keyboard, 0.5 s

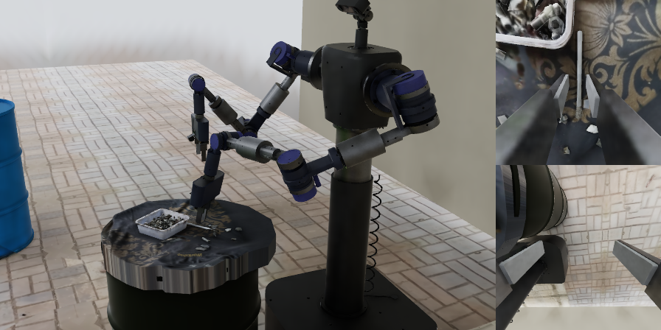R -203 765 2223, 1 100 0, -31 0 95, 90. L -168 849 1767, -21 97 11, 46 0 89, 22. Camera 889, 0 34 94, 100 0 0

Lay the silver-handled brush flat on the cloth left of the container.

L> a4 f6 w2
